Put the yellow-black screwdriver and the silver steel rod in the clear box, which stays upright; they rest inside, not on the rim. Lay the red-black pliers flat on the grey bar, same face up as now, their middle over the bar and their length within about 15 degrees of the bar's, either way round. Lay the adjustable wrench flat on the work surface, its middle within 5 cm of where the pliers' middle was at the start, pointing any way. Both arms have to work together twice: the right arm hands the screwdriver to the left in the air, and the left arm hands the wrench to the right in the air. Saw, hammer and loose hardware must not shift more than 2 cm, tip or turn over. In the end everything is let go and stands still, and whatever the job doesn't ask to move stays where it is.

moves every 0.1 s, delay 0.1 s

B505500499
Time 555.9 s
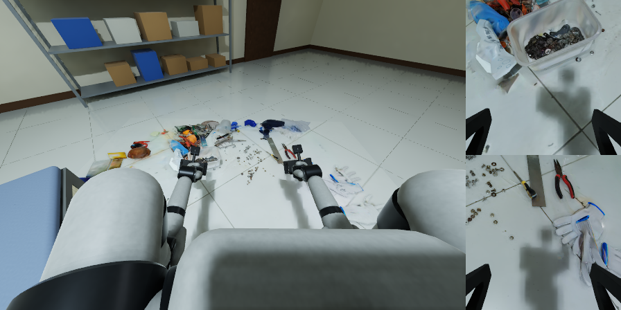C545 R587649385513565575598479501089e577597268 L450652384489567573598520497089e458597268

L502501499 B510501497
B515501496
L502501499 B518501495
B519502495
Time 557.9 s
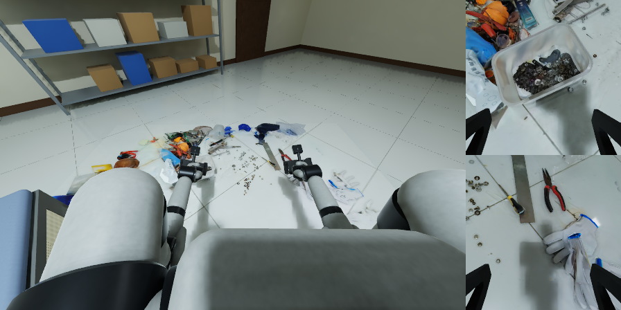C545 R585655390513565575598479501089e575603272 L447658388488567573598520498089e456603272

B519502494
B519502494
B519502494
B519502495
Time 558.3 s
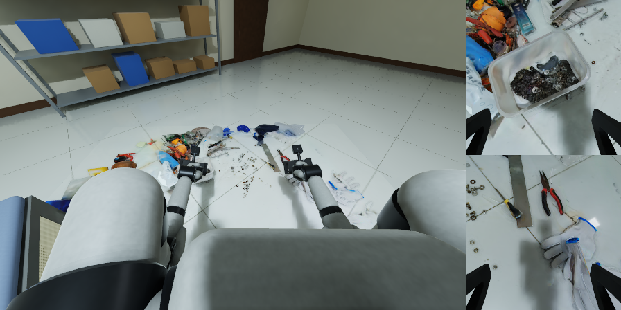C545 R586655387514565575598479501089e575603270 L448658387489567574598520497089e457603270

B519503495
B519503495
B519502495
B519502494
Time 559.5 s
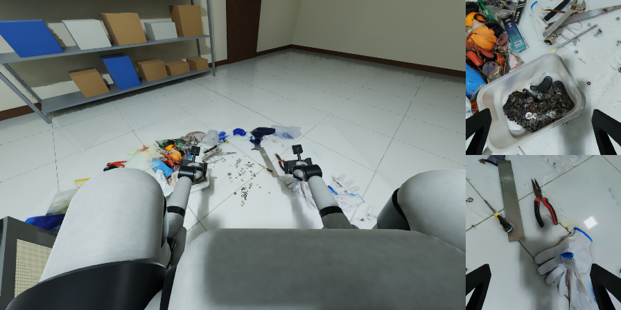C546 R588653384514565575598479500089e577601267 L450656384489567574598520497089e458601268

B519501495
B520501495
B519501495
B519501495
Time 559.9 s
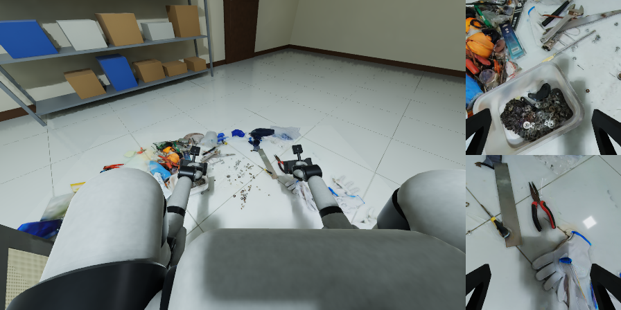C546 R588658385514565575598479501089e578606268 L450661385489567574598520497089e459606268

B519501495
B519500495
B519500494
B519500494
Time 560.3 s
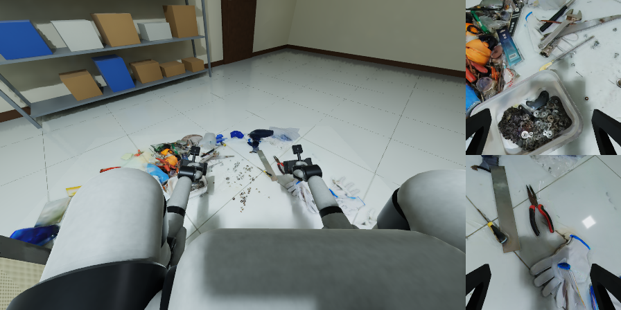C546 R586656384513565575598479501089e576605267 L448659384489567574598520497089e457605267

B519500494
B520500495
B520500495
B520501495
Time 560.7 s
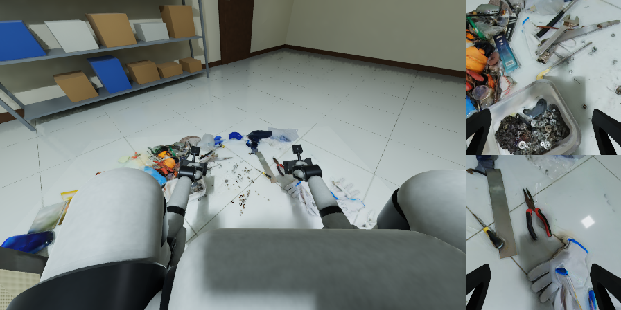C545 R590656386514565575598479501089e579605268 L452659386489567574598520497089e460605269

B519501494
B519501494
B519500495
B519500495
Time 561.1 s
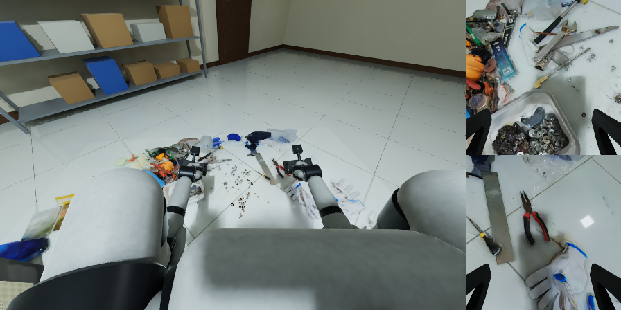C546 R585656384513565575598479501089e574605267 L447659384489567574598520497089e455605267

B519500495
B519500494
B519500494
B519500495
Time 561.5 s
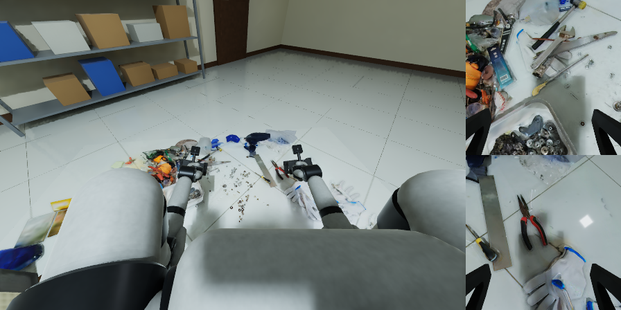C546 R587655386514565575598479500089e576604268 L450658386489567574598520496089e457604270

B519500495
B520501495
B520501495
B520501494
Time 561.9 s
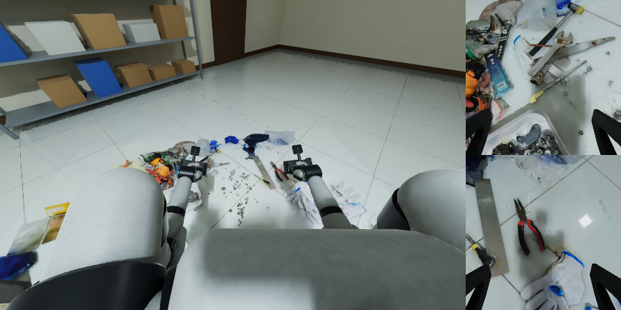C545 R588656386514565575598479500089e576604268 L450659387490567574598520496089e457605270

B519500494
B519500494
B519500494
B519500495
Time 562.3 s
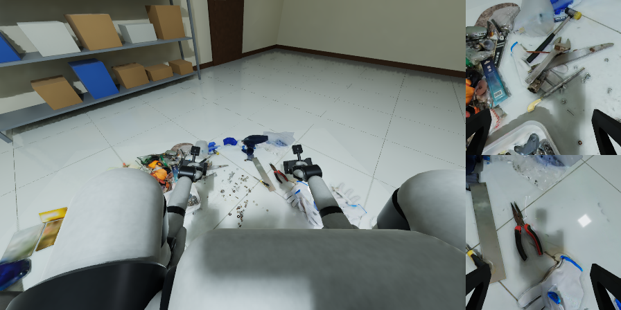C545 R587655387514565575598479500089e576603269 L449658387489567574598520497089e457603270

B519501495
B519501495
B519501495
B519500494
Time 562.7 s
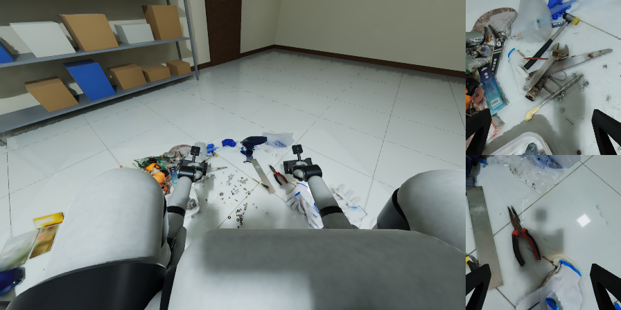C546 R585658383514565575598479500089e574606266 L447661383489567574598520497089e455606266

B520500494
B520500495
B520500495
B519500495
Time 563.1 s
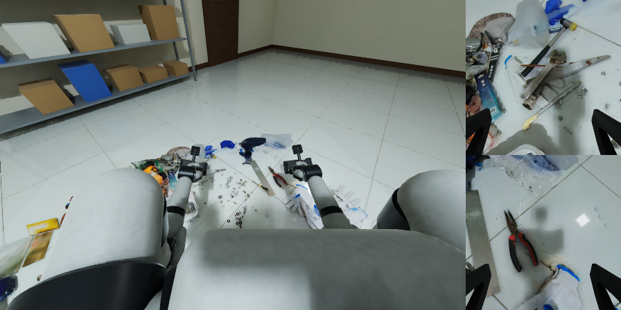C545 R586655393513565575598479501089e576603275 L448658392488567573598520498089e457603275

B519500494
B519500494
B519501495
B519501495
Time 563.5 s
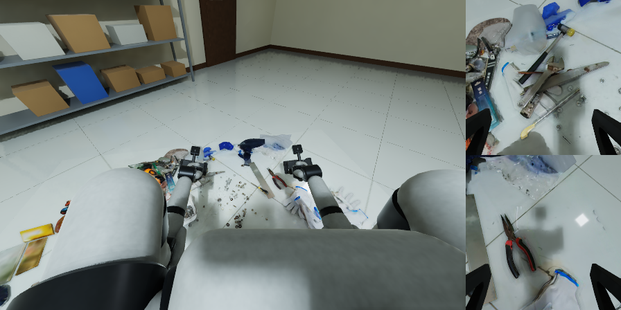C546 R588658384514565575598479500089e576606267 L450661385489567574598520496089e457606268

B519501495
B519500494
B520500494
B520500494
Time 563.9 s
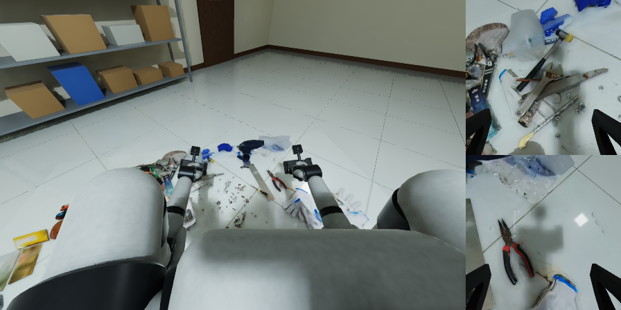C545 R587652388514565575598479501089e576600271 L449655388489567574598520497089e457600271

B520500494
B519501495
B519501495
B519501495
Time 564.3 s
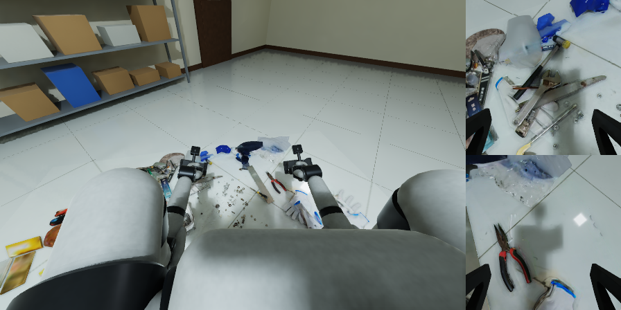C547 R586657380513565575598479501089e576605262 L448660378488567573598520498089e457605262

B519500495
B520500494
B520500494
B520500495
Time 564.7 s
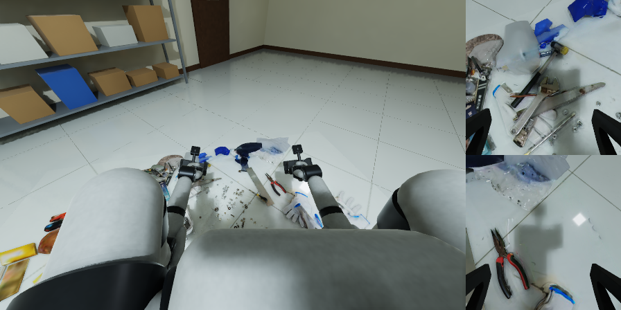C546 R584656387514565575598479500089e573604270 L446659387489567574598520497089e454604270

B519501495
B519501495
B519501495
B519500494
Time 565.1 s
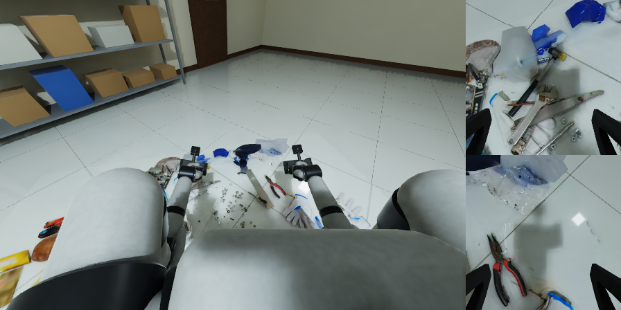C546 R585654387515565575598479499089e573603269 L448657389490567574598520495089e454603272

B519500494
B519500494
B519500494
B519501495
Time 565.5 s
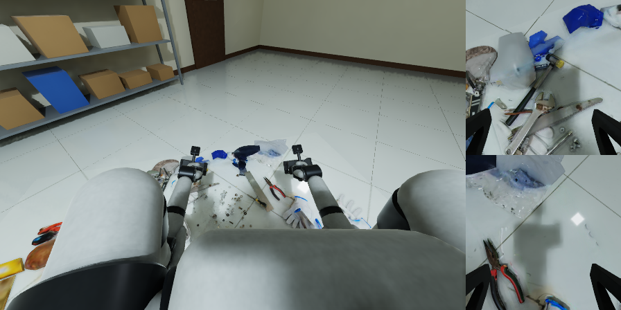C546 R588657386514565575598479500089e577605269 L450660386489567574598520497089e458605269

B520501495
B520501495
B520500495
B520500494
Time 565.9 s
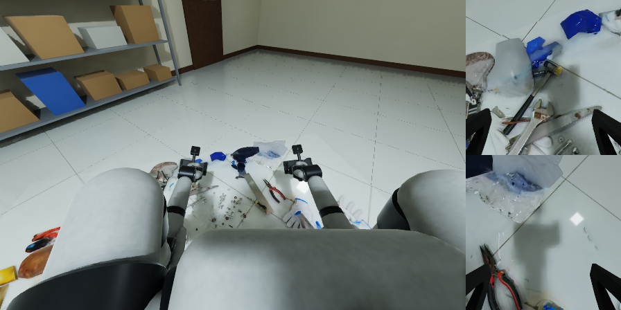C546 R587654385514565575598479500089e576602268 L449657385489567574598520497089e457602269

B519500494
B519500494
B519501495
B519501495
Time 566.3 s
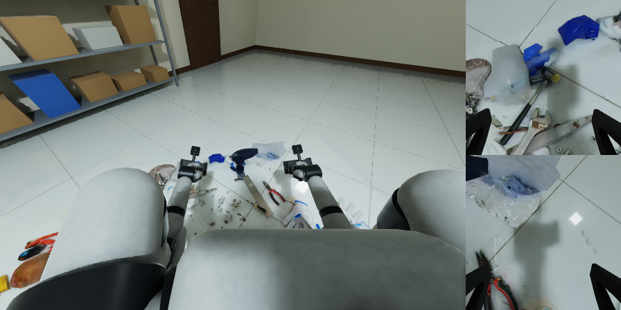C545 R585658388514565575598479500089e573607271 L447661389490567574598520496089e454607272

B519501495
B519500495
B520500494
B520500494
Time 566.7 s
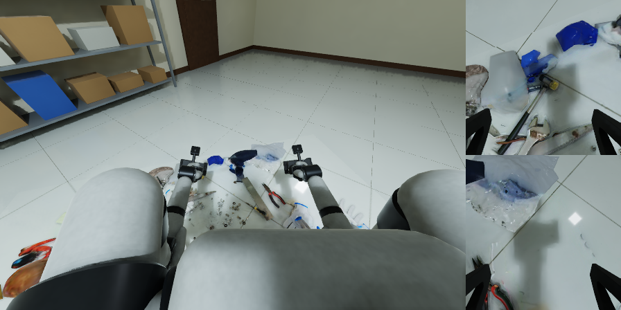C545 R586653384515565575598479499089e573601267 L448656386490567574598520495089e455601269

B520501494
B520501495
B519501495
B519500495
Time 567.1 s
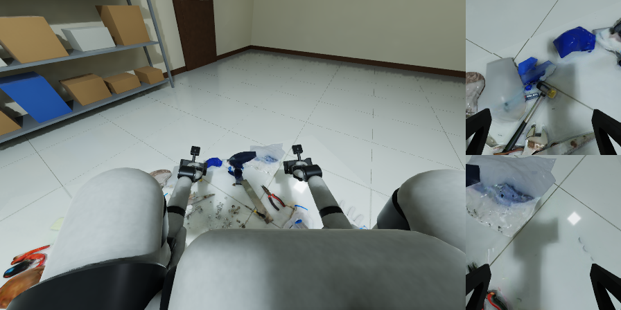C545 R584653387514565575598479501089e574601269 L447656387489567574598520497089e455601270

B519500495
B519500494
B519501494
B519501494
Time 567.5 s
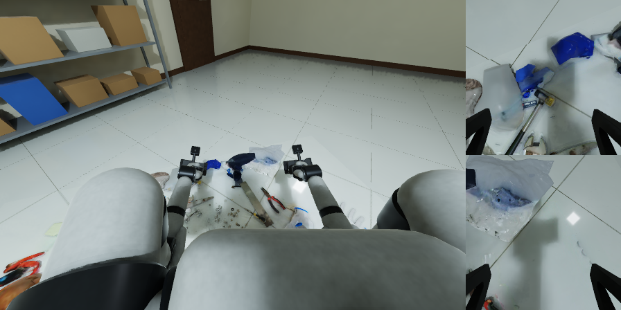C546 R584660387514565575598479500089e573609269 L446663387489567574598520497089e454609270

B519501495
B515500497
B510500498
B505499499
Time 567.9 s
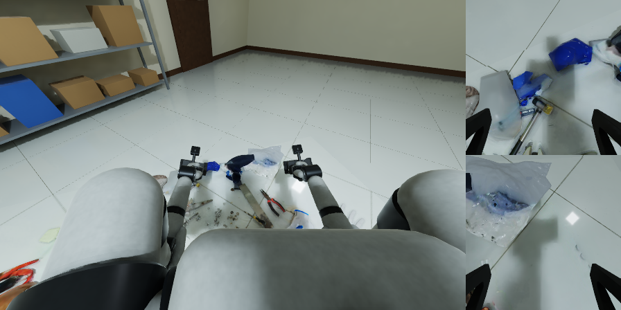C545 R586656385514565575598479500089e574604267 L448659386489567574598520496089e455604268

hold
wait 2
R495511497495501501500 L498509488495504501492
R490522495491501502500 L496518476490509502492
R490520495492501502500 L496519475490508502500
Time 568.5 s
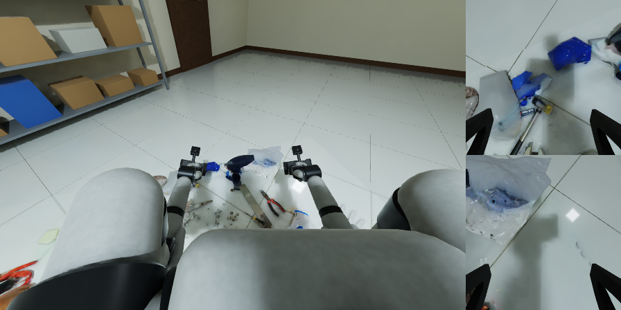C545 R585661382514570570598480500089e573604268 L447661382492570571597521490081e453604267

R488518497492501503490 L496522473490508502492
R488521497490501503490 L499522471489511502492
R490517497492501502495 L500517477490509501500
R489517498492501502495e486496513 L494519475490508502492
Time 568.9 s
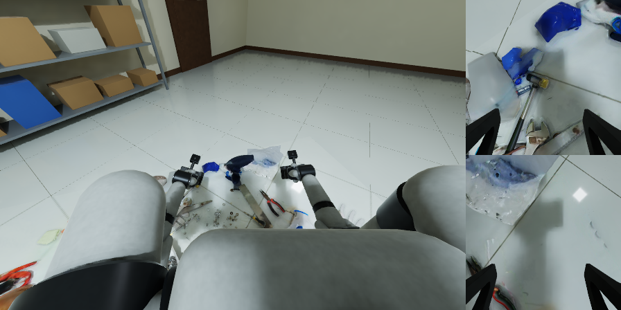C545 R581669380512578561599484500078e570602273 L445669371497579561595522477073e445602263

R488522496490501502495e484493518 L497521472489510502492
R486518497492500503500 L498517477490508502500
R488517498492500503494 L495517476490508502493
R489521497490501503494 L496520472488510503493
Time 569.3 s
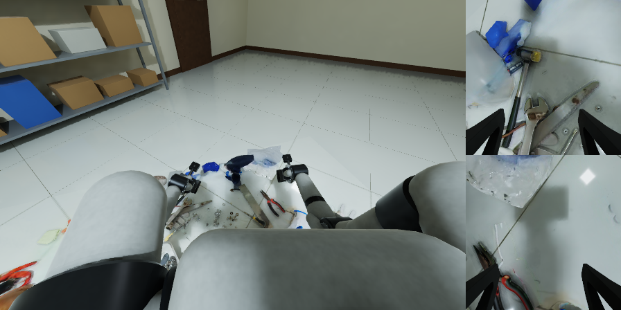C545 R577678378511586551599486502071e565599280 L445675363502586551591520463062e440599261

R489516498492501503500 L495516477491508503500
R486514500493501503495 L492516478491508503492
R487518501492501503495 L493520474488510503492
R487513501493500503500 L494518477490508502495
